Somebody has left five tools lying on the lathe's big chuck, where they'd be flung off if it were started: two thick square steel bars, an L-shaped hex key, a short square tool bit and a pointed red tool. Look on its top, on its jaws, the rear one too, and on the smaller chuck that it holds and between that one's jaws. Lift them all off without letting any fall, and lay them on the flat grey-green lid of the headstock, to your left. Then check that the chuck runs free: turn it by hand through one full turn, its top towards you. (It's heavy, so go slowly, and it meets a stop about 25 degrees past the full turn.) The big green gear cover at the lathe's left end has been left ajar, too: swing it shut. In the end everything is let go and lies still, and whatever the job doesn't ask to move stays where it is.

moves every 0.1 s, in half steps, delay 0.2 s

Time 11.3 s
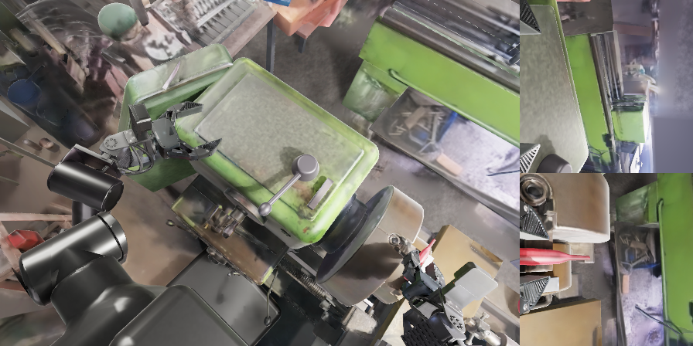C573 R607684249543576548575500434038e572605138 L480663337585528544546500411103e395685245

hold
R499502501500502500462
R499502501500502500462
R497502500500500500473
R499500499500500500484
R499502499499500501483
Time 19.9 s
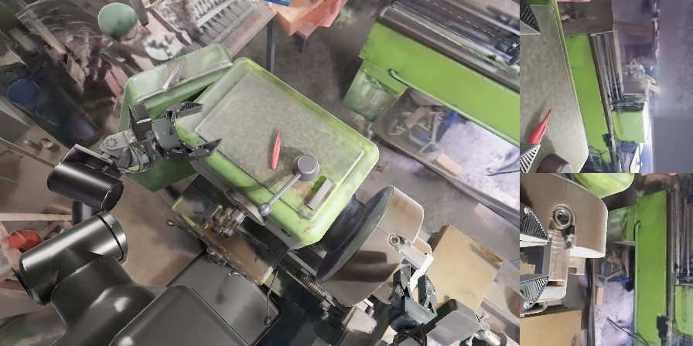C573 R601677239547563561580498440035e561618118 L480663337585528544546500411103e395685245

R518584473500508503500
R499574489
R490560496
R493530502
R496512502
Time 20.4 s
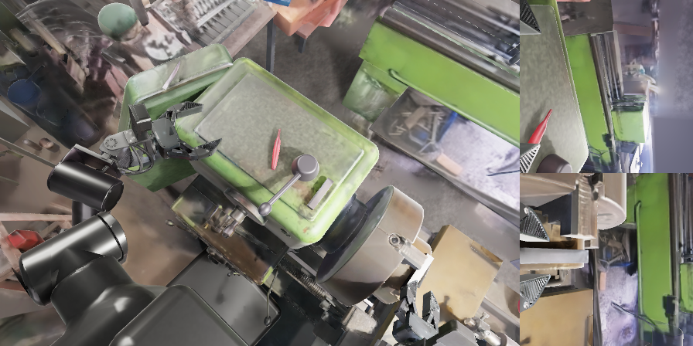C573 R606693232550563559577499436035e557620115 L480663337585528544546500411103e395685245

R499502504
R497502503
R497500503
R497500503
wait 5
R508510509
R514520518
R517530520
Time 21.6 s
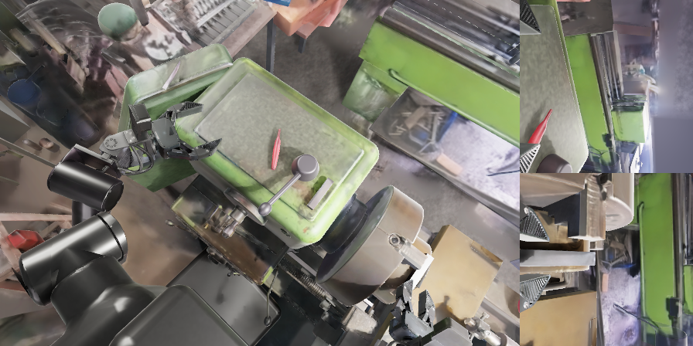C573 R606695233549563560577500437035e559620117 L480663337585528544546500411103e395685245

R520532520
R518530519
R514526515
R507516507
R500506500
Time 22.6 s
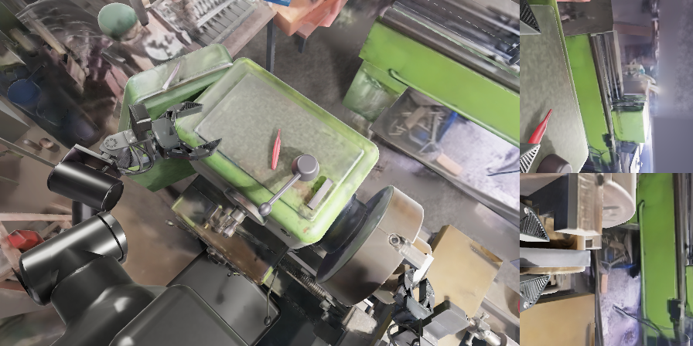C573 R611702239549563560577500437025e566620125 L480663337585528544546500411103e395685245

R500500497500500500480
R500500500500500500480
R500500500500500500480
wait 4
R504478496
R508454491
R517412493
R524376500505500497490
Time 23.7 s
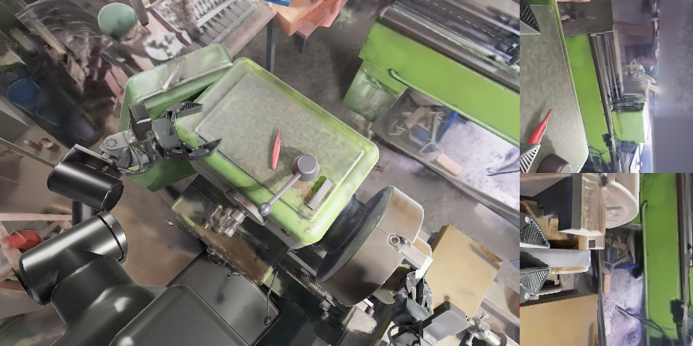C573 R610701236548566558578500437021e564620123 L480663337585528544546500411103e395685245

R505378521505496494490
R485396538505492494490
R444430563503486497490
R424450580501484496490
R404468594500480497490
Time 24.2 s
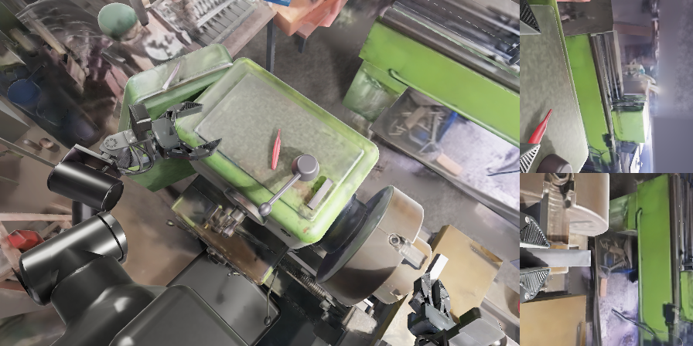C573 R607680241545566560580500440021e563617122 L480663337585528544546500411103e395685245

R402472595501480499490
R399474595501480499490
R399476592501480499490
R398478591501480499490
R398478591500482497490
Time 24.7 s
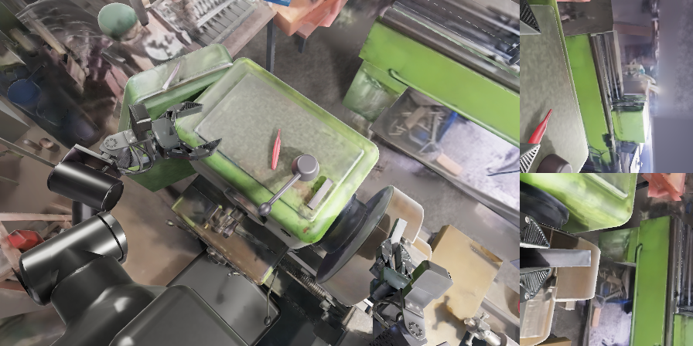C573 R581675263534567566589500455021e573611139 L480663337585528544546500411103e395685245

R396478593499480499490e525464616
R396478593500480500490e516464618
R405476592501482499490
R402476592501482499490
R401474594501482499490
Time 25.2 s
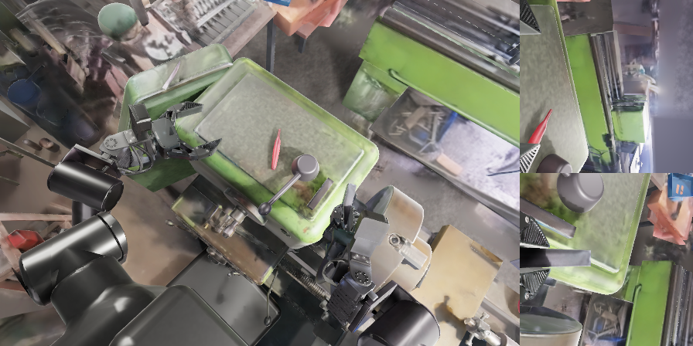C573 R554673284522569569595500470021e578605167 L480663337585528544546500411103e395685245

R398478594501482499490
R398478594501482499490
R398478594500482500490
R398476594501482501490
R396474593501482501490
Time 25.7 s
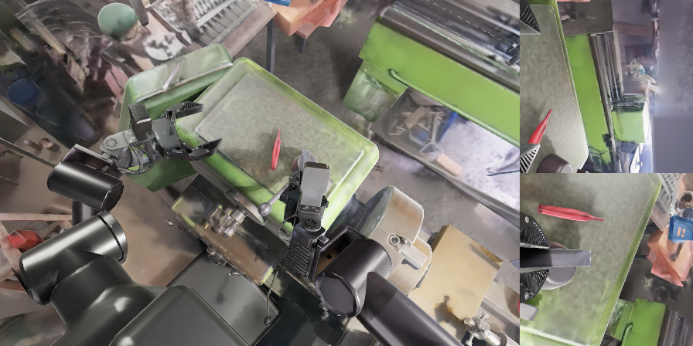C573 R528670306511571570599499486021e572601196 L480663337585528544546500411103e395685245

R407488583500484500490
R418498577501486499490
R442534556503490500490
R457564539501492501490
R480588517
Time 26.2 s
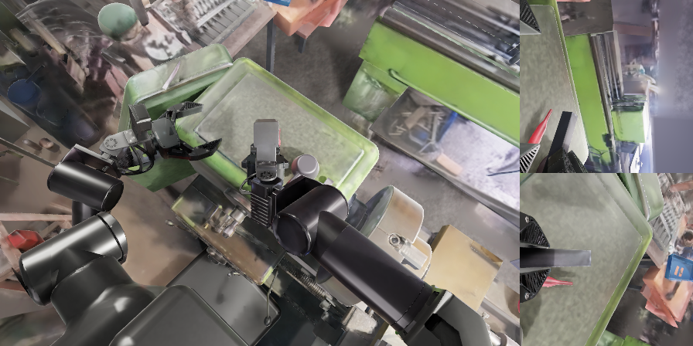C573 R505671326500570571600500500021e560602216 L480663337585528544546500411103e395685245

R491584508e497574516
R500564503e503568505
R497548500
R500516506
R500500506
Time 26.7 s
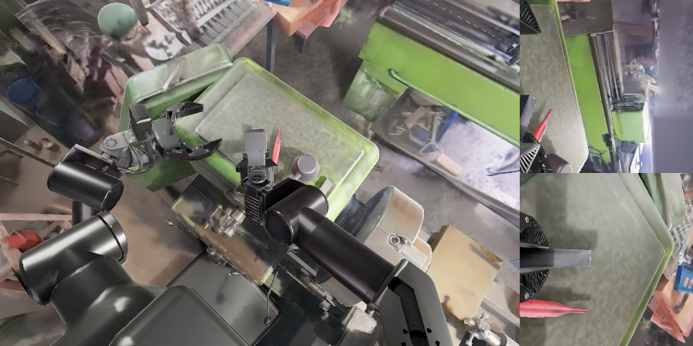C573 R503691327499572570600500502021e558614221 L480663337585528544546500411103e395685245

R499498504
R499498504
R499498504
R499498504
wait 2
R500496500500500500520
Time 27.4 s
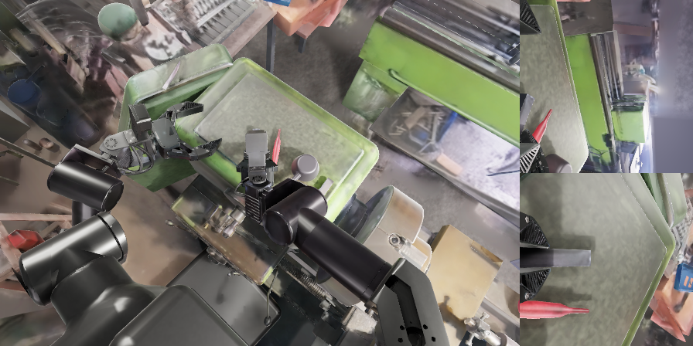C573 R503691328499571570600500501021e557615222 L480663337585528544546500411103e395685245

R500494500500500500520
R500494500500500500517
R500496500501500499507e501508499
Re501508499
R501502496
R504502498
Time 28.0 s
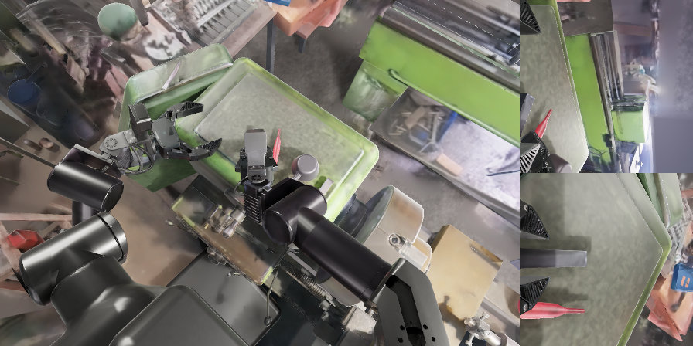C573 R502690328499570571600500501039e557616222 L480663337585528544546500411103e395685245

hold
hold
hold
hold
R501476499500502500488
R499452499499502501488
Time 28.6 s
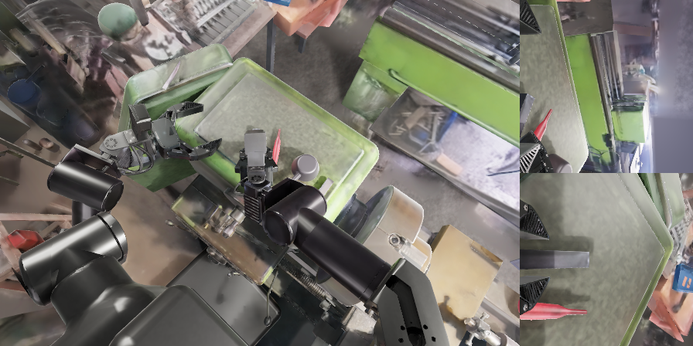C573 R503690328499571571600500501039e558615221 L480663337585528544546500411103e395685245

R505414494502502504491
R518392489502504504500e521458473
R544402475500508506500e536464454
R559422461499510510500
R587460441498512509500
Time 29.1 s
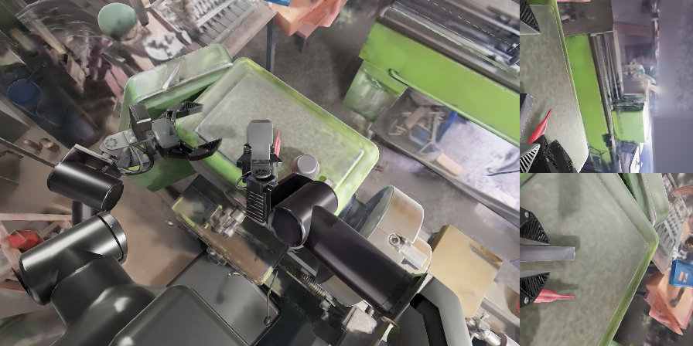C573 R507671324499572570600504497028e563609214 L480663337585528544546500411103e395685245

R599482430498512509500
R604500422496512510500
R604504422496510510500
R604506422496512510500
R604506422496512510500
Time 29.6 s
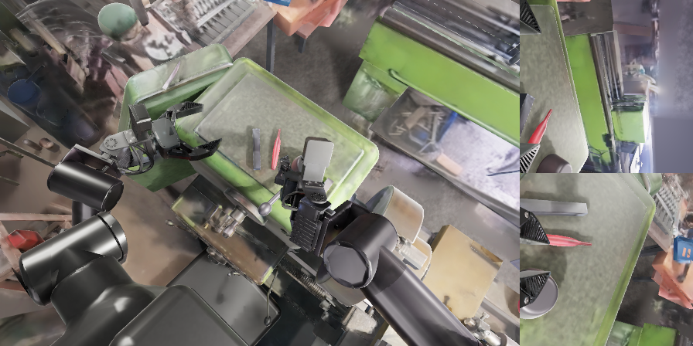C573 R532667306500574567598512487028e574607191 L480663337585528544546500411103e395685245

R604508422496512510500
R607506421498514509500
R607506421498512509500
R604506422496512510500
R610506424496514510500e488494420
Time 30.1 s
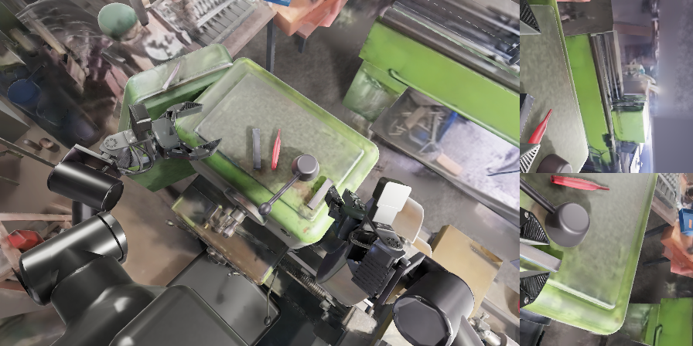C573 R558669286500576565595521477028e579608165 L480663337585528544546500411103e395685245

R610506424496514510500e486492429
R613504421495514509500
R612504423498514509500
R610504424498514509500
R607506421496514510500
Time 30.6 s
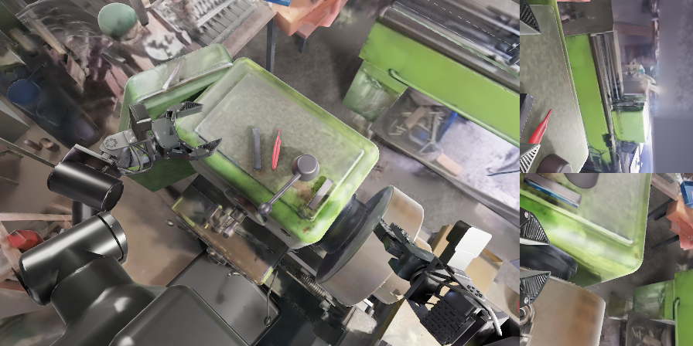C573 R586671266499578562590528466028e576608148 L480663337585528544546500411103e395685245

R607506424496514510500
R609508423496514510500
R606526426496514510500
R602540427496514510500
R583574437495514512500
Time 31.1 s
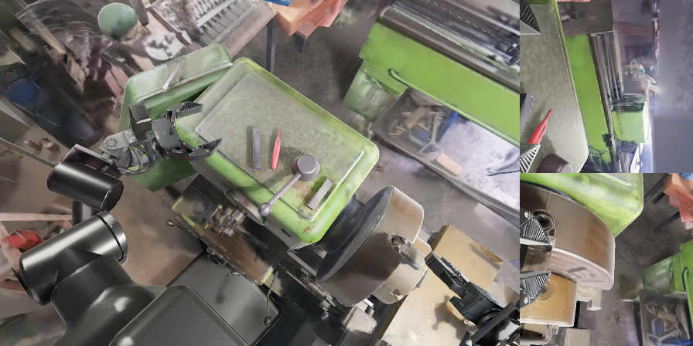C573 R613673246499580560583534455028e575609142 L480663337585528544546500411103e395685245

R566598449495514512500
R539620465495510512500
R524628476495508509500
R506618487495504506500
R498604493496504504500
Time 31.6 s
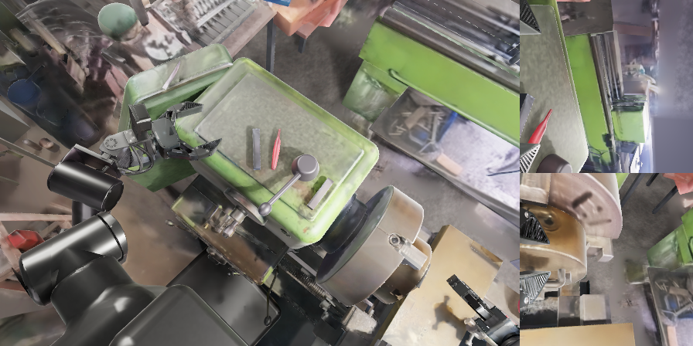C573 R630696235499581558574540446028e576614146 L480663337585528544546500411103e395685245

R496574499
R491556498
R496528502
R494514500
R497504503
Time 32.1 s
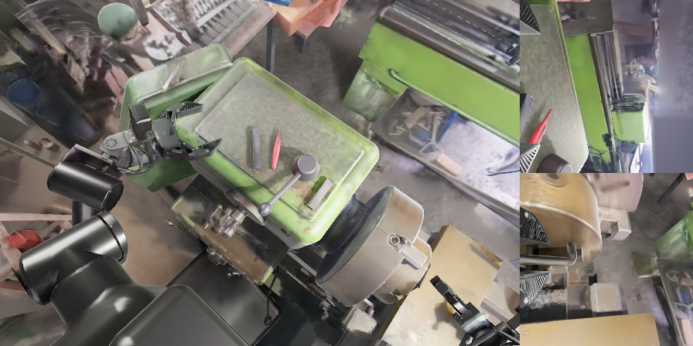C573 R630713234498582557572540444028e577620150 L480663337585528544546500411103e395685245

R497502503
R497502503
R497502503
hold
hold
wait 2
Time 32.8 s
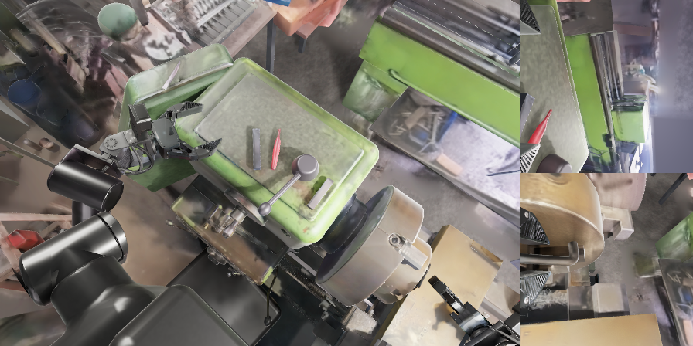C573 R630713234498582557572540444028e577621151 L480663337585528544546500411103e395685245

R501514508499502501500
R501528517497504503500
R498538520496504504500
R500542521495504503500
R501538517
R500530516497502503500
R500518506
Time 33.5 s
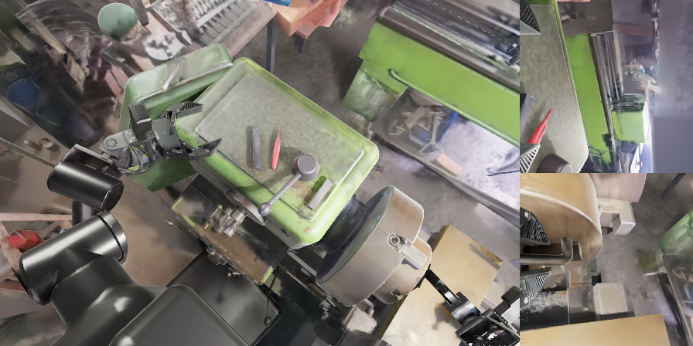C573 R630721239498584555570540441028e578623157 L480663337585528544546500411103e395685245

R499506501
hold
hold
hold
R501500499500502500472
R501500499500500500472
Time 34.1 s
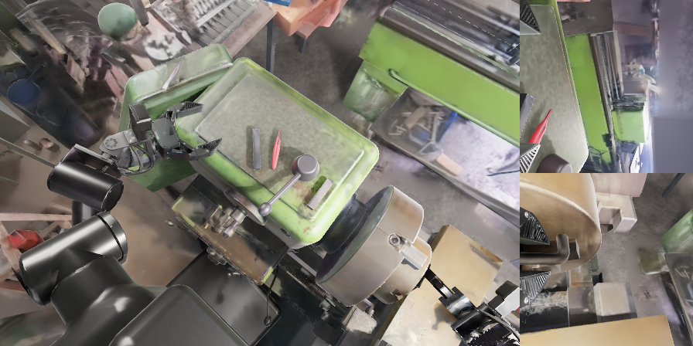C573 R630724240497584554569541440028e579625161 L480663337585528544546500411103e395685245

R500500497500500500482
R499500499500500500489
R500500500500500500489
R500500500500500500489
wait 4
R504476496
R508454491
R519410490
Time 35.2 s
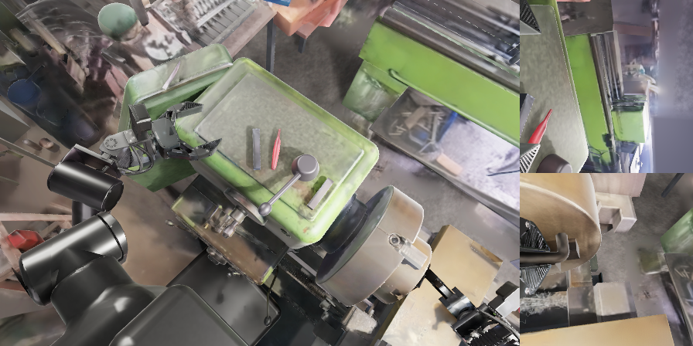C573 R629723240497584554569541440013e579623160 L480663337585528544546500411103e395685245

R528376493
R526354507507502495490
R515352519507500495490
R490364545504500496490
R471376568504500496490
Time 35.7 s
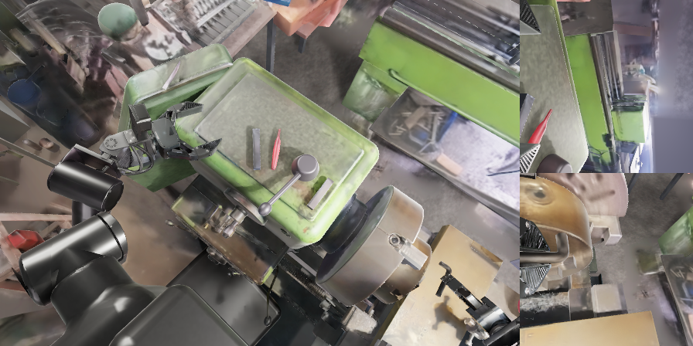C573 R632697237496584553568541440013e578614156 L480663337585528544546500411103e395685245

R444410590505498497490
R432436603505498497490
R420468608504496496490
R419484612504498496490
R413498610
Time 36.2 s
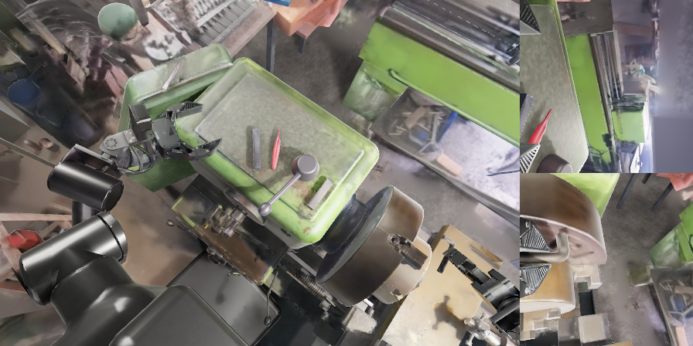C573 R618677258500583555569541440013e578608159 L480663337585528544546500411103e395685245

R413504607
R413502607
R412502609503496497490
R412502609
R409502609
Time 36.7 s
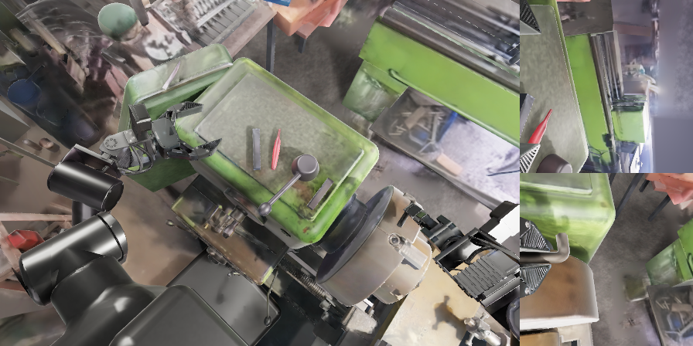C573 R597678286501583556570540440013e579609172 L480663337585528544546500411103e395685245

R412502609
R413502610503500500490
R424508598
R431514586e473502578
R455536559501500499490e478510558
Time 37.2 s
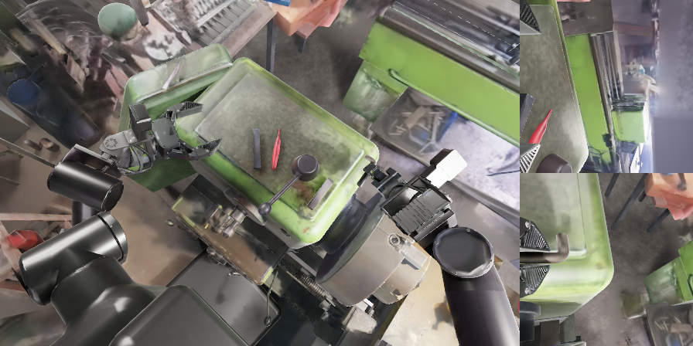C573 R575679312500582557570540441013e576611191 L480663337585528544546500411103e395685245

R473554540
R490556518
R495548506
R502524504
R500506503
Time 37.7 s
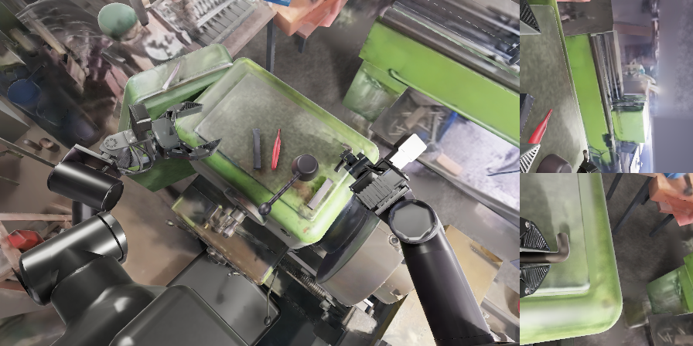C573 R568691321501582557571540442013e572614202 L480663337585528544546500411103e395685245

R500496506
R502496504
R500496506
R500496506
R500496503
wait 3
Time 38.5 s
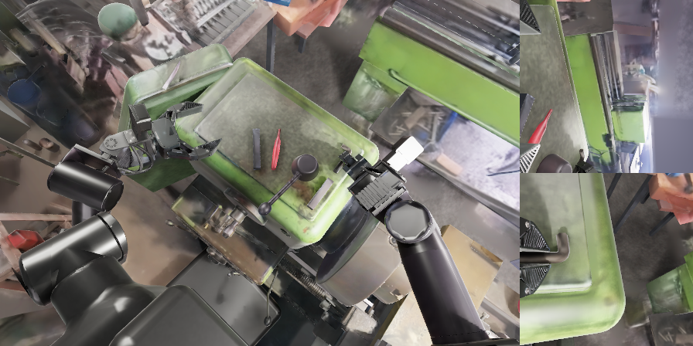C573 R568692321501582557570540441013e572616202 L480663337585528544546500411103e395685245

R500496500503500500519
R500494500501500501519
R501498499500500500515
R503500500499500499506
hold
hold
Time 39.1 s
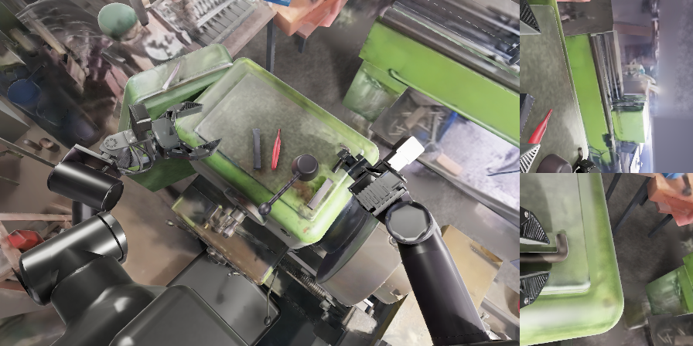C573 R568691321501581558570541442029e572615202 L480663337585528544546500411103e395685245

hold
hold
R499478499
R500454500500498500500
R504424490505488497500
R511410475507480493500
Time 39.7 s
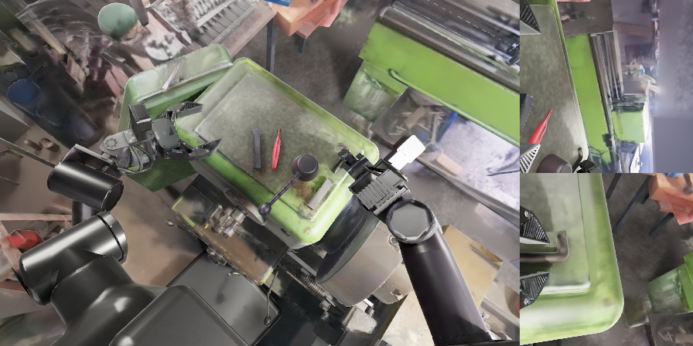C573 R567687321500582557571540442030e572613199 L480663337585528544546500411103e395685245

R519430445506474490500
R521456422508470488500
R528486391509464487500
R527500374509460487500
R526506365506460487500
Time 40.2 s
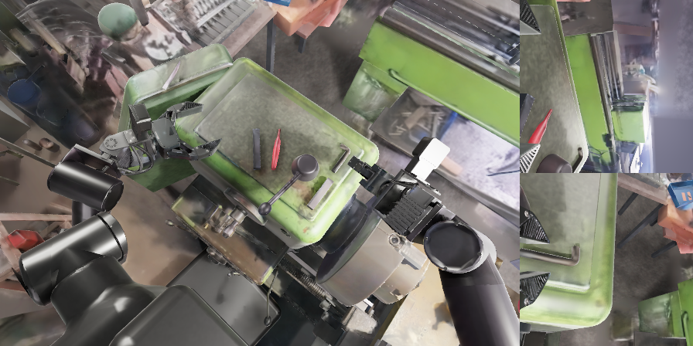C573 R571673305492578562588535467030e576606184 L480663337585528544546500411103e395685245

R523504368509460487500
R523504368509460487500
R523506365509460487500
R522504370509460487500
R522504370509460487500
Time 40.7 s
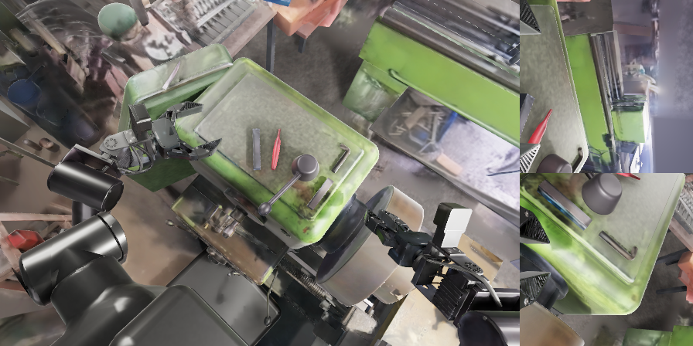C573 R577675271477575562597523508030e577607153 L480663337585528544546500411103e395685245

R521504371509460487500
R521506371508460488500
R521522374509458487500
R521538377510458485500
R515576393508462488500
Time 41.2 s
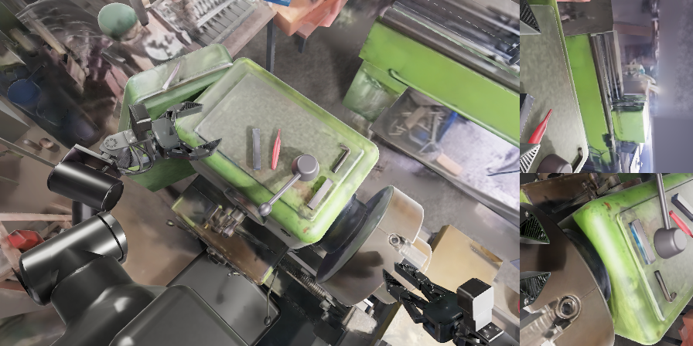C573 R583677238464575556587506548030e569613130 L480663337585528544546500411103e395685245

R515602411506464490500
R505624437502468494500
R502634459500474494500
R496620478500480494500
R496602486500486497500
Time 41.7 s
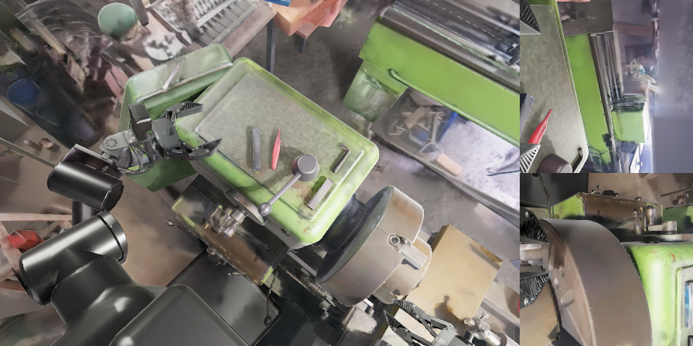C573 R586700220456576548567492574030e567619126 L480663337585528544546500411103e395685245

R495576490499490499500
R494558492497494500500
R497530495
R497512495
R498504496
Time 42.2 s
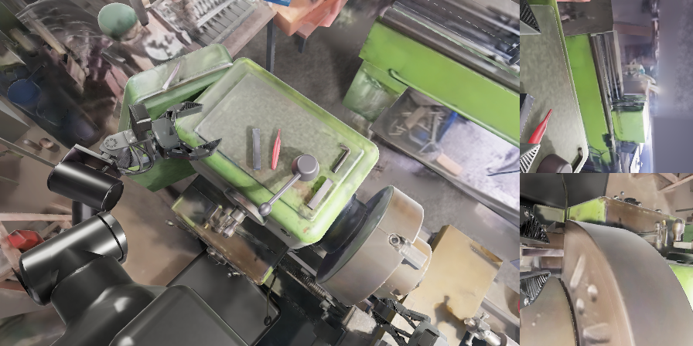C573 R586717218454576545561491579030e572623136 L480663337585528544546500411103e395685245

R497504497
R497504497
R497502497
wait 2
R492514503
R484524509
R474532514
R473536516
R475532513
